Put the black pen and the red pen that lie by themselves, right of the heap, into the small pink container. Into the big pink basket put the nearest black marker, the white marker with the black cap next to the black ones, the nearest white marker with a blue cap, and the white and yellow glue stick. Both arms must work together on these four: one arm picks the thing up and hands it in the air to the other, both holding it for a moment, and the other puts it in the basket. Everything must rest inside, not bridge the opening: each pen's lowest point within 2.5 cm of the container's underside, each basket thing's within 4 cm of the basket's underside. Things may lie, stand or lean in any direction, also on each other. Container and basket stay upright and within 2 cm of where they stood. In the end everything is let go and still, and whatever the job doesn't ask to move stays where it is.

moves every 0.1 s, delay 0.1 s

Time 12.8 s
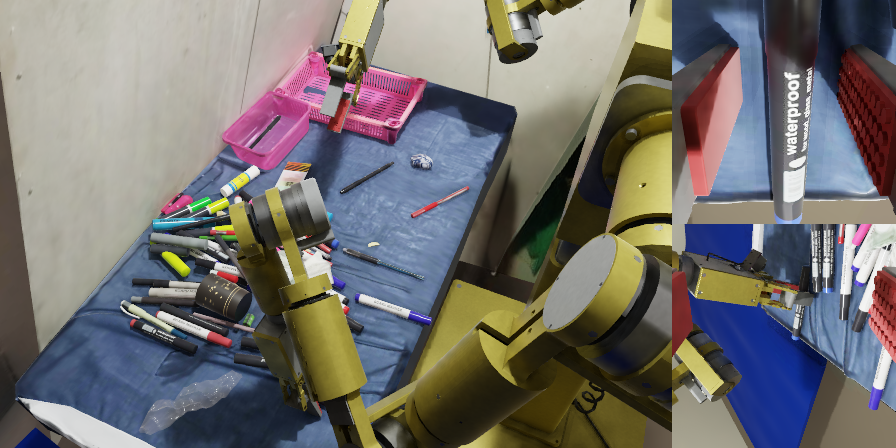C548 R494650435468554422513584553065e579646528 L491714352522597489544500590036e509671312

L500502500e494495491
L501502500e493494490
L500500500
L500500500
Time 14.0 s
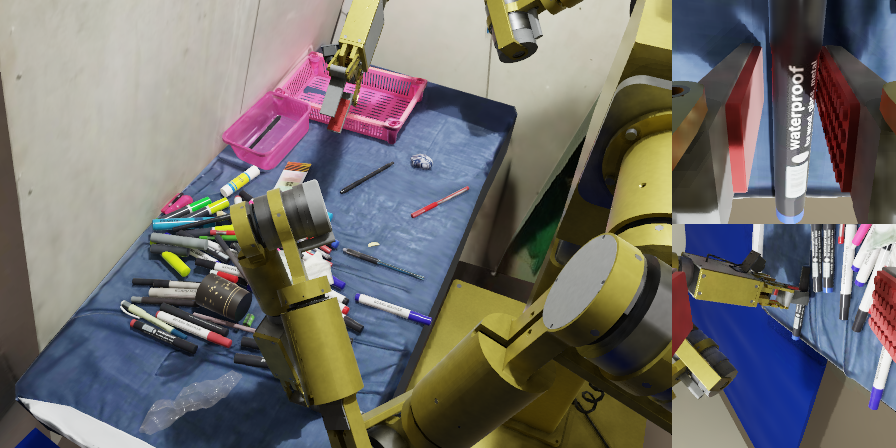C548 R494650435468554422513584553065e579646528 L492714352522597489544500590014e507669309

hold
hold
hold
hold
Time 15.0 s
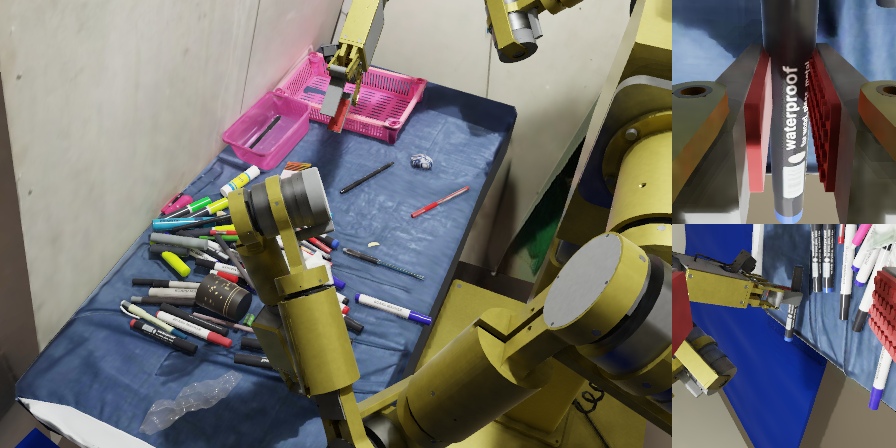C548 R494650435468554422513584553065e579646528 L491708354523597490544499590013e504667313

L488464539507499499500
L488467545509498497500
L489468547511497496500
L490468547513497496500e484477513
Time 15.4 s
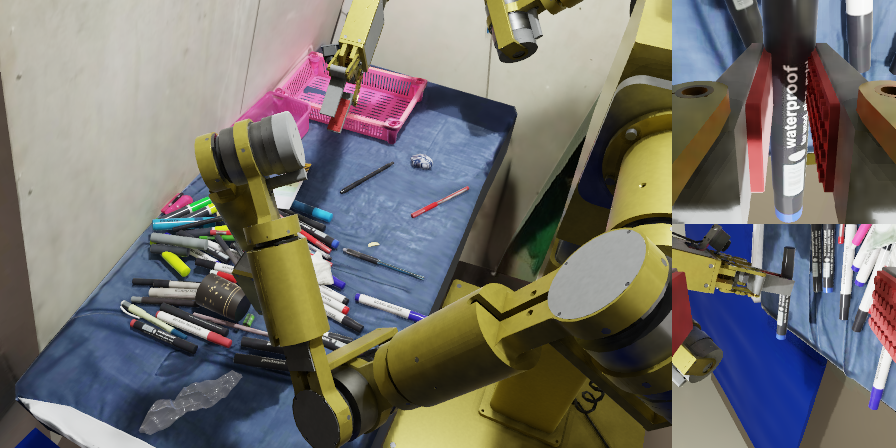C548 R494650435468554422513584553065e579646528 L487693371527596502541487590012e496657322

L491468547514497495500e486478510
L491469545513496495500
L493469548513496496500
L494469548514497496500
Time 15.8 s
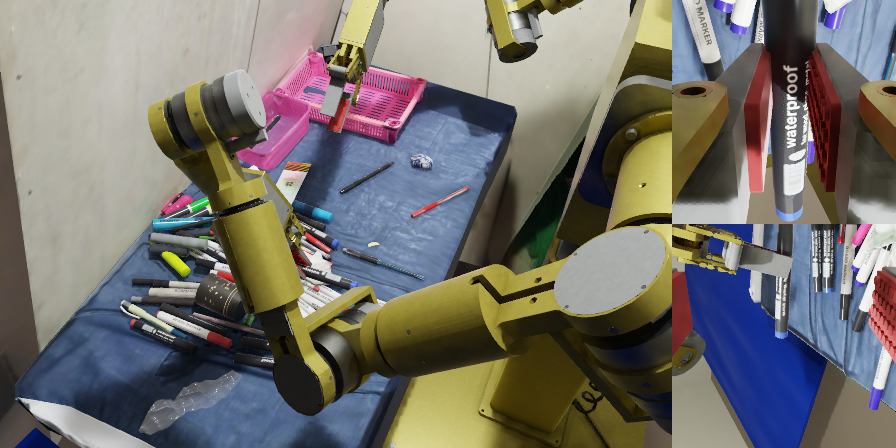C548 R494650435468554422513584553065e579646528 L483680392533592523534466588013e491649329

L496469547514497495500
L497469547513497495500
L499469548513497495500
L500469547514497495500
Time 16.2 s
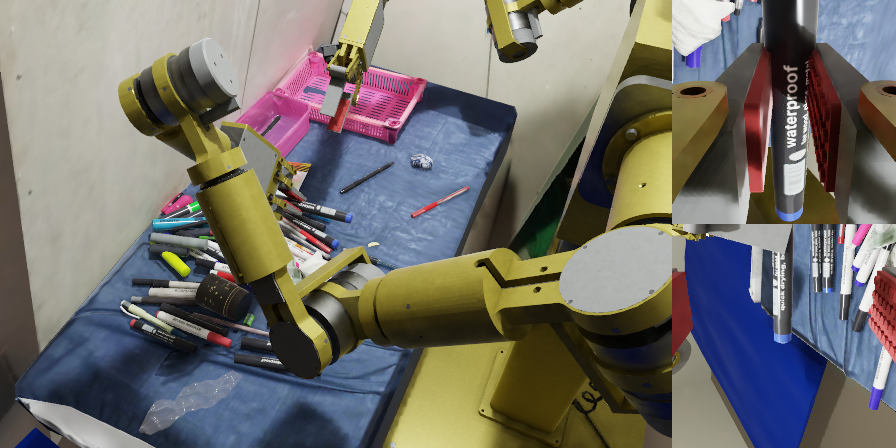C548 R494650435468554422513584553065e579646528 L481667413537582543527446580013e490644337

L502470544514497495500
L504472542513496495500
L505478535512497496500
L505482528510498496500
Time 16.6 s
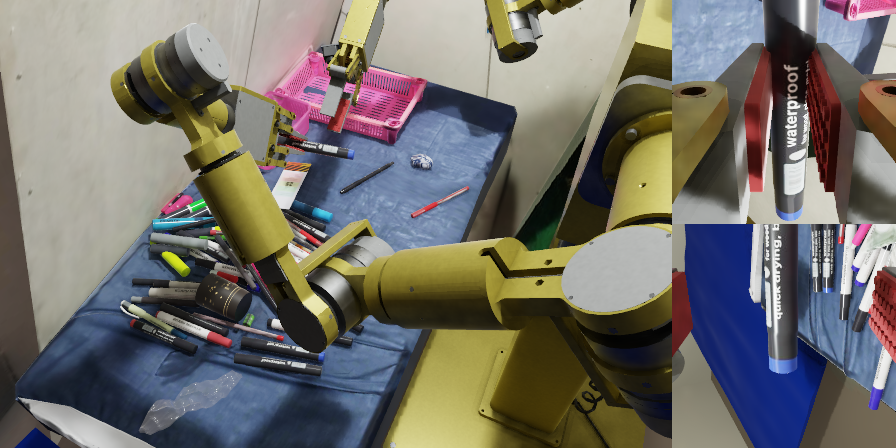C548 R494650435468554422513584553065e579646528 L482654432540568561518429568013e492642343

L504488519507498497500
L503492511505499499500e500503495
L502497505e497501493
hold
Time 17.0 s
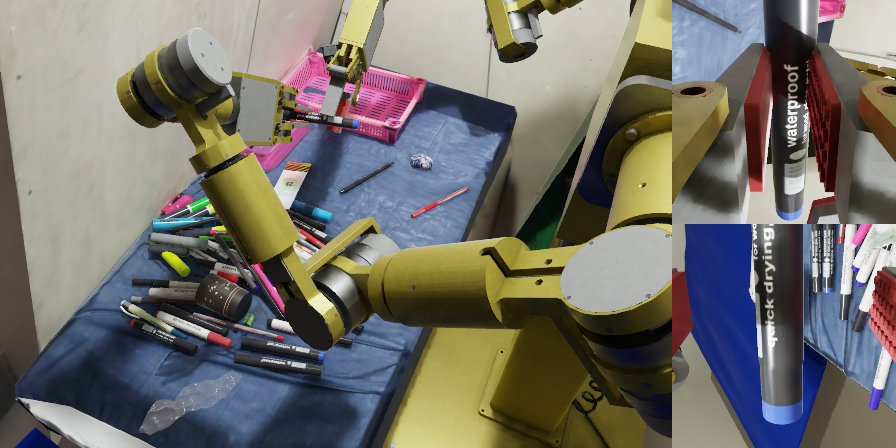C548 R494650435468554422513584553065e579646528 L483649440541560569514421560013e493644345

hold
hold
hold
R500500500500500500460
R500500500500500500460
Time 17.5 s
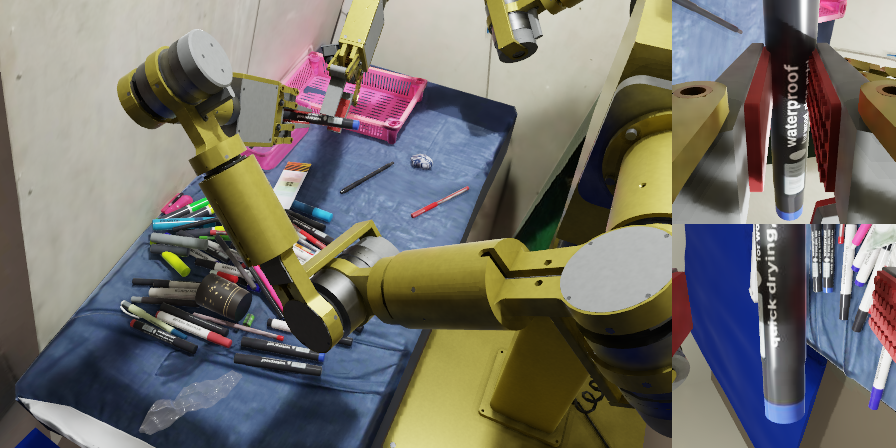C548 R494650435468554422513584553060e579646528 L483649440541560569515421560013e493644344

R500500500500500500460
R500500500500500500473
R500500500500500500492
R500500500500500500492
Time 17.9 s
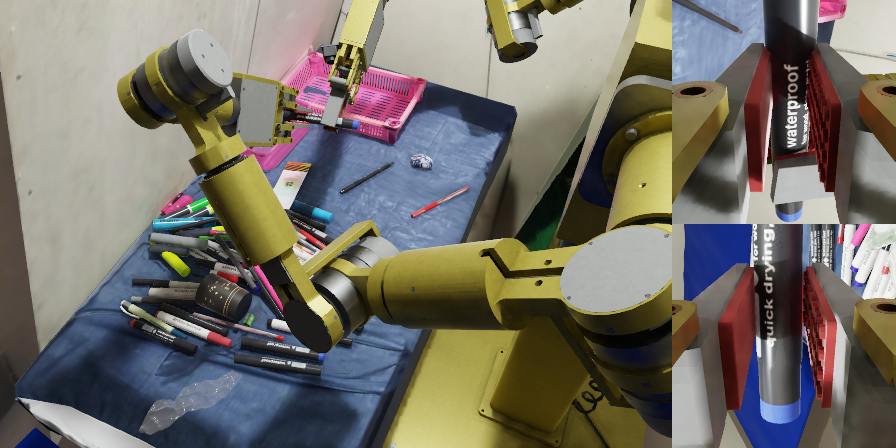C548 R494650436468554422512584553017e579646528 L483649440541560569514421560013e493644344

R500500500500500500493
hold
hold
hold
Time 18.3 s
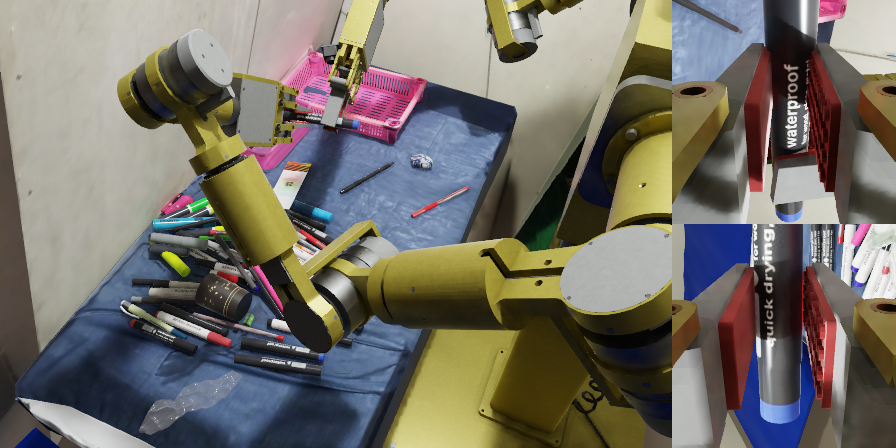C548 R494650436468554422512584553017e579646528 L483649440541560569514421560013e493644344

hold
L500499500500500500540
L499498499500500500540
L495493493500500500540
L492489487500500500540
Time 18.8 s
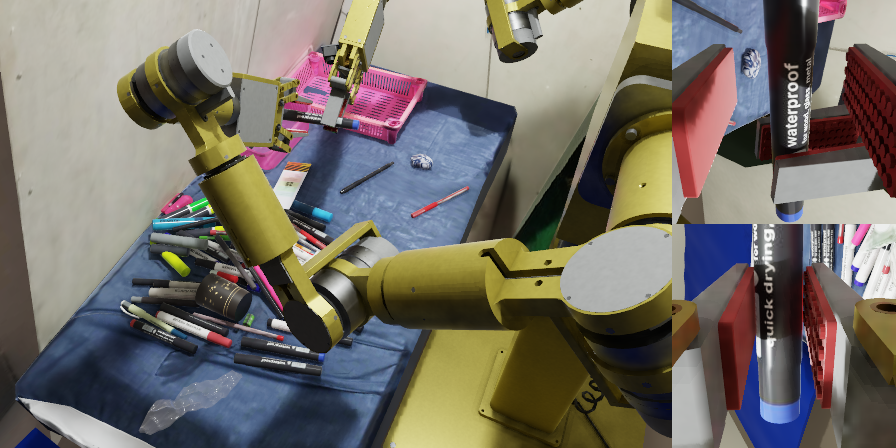C548 R494650436468554422513584553017e579646528 L483648439541560569514421560047e493644344

L495493492500500500530e493494491
L499498499500500500518e496497494
L499500499500500500506
hold
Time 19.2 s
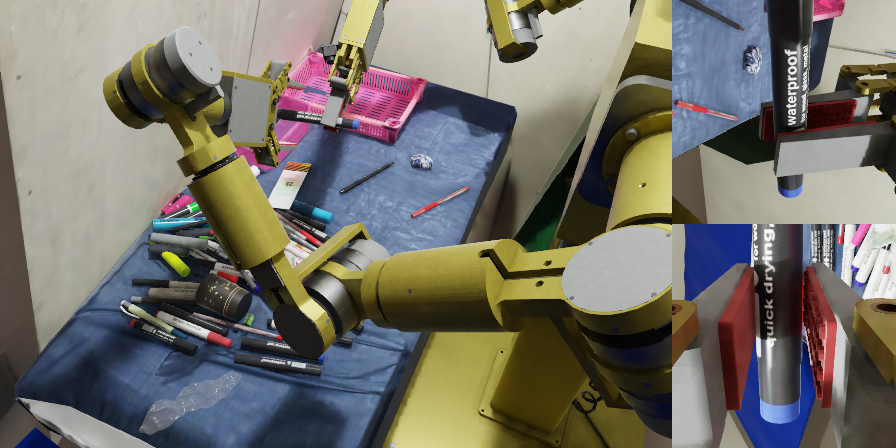C548 R494650436468554422513584553017e579646528 L482646437541560569515421560082e491642341

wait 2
R498503505501501500490e501501500
R494514519506502501490e502503500
R490527538512503503490e504505501
R488536557516504503490e507508501
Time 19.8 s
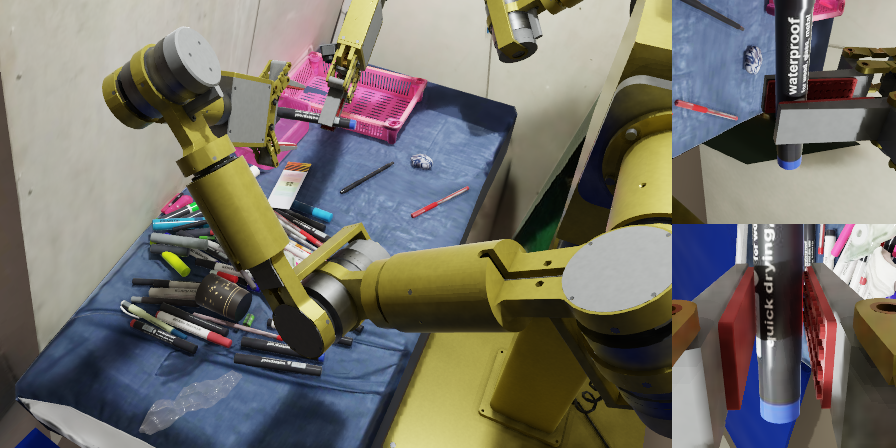C548 R492654441466559427512580559017e580647528 L482646436541560569515421560082e491642341

R491544573520505502490e508510501
R496549586523506500490e509511501
R505551598525507496490e510512500
R517548603525507493490e510512500
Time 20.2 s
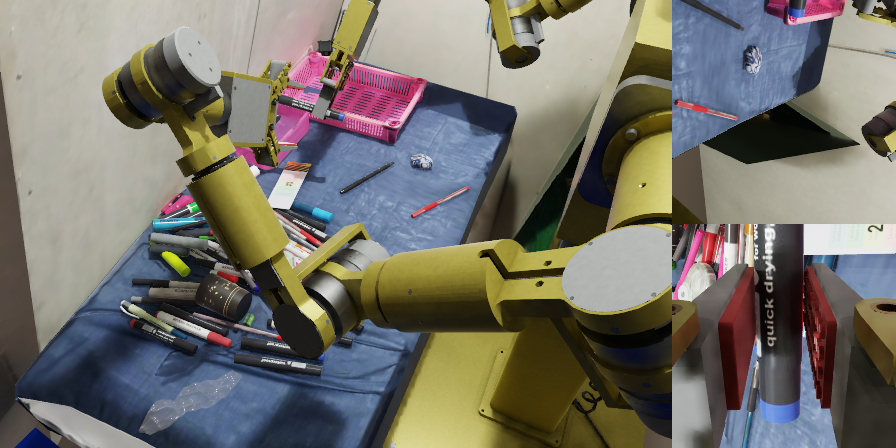C548 R489675476460579453516557581017e583651529 L482646436541560569515421560082e491642341

R529544602523507491490e512513501
R540539597521508488490e512513501
R549532587518507486490e511511500
R551524573515506487490e510510500
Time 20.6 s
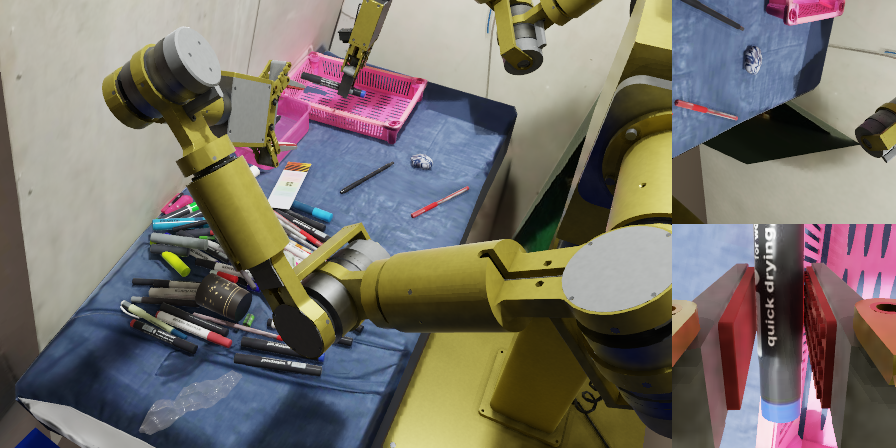C548 R503693521471595488531521593017e588656529 L482646436541560569515421560082e491642341

R547517556511506488490e509509500
R538511538507505490490e506506500
R522506521504503494490e503503500
R508502507e502502500
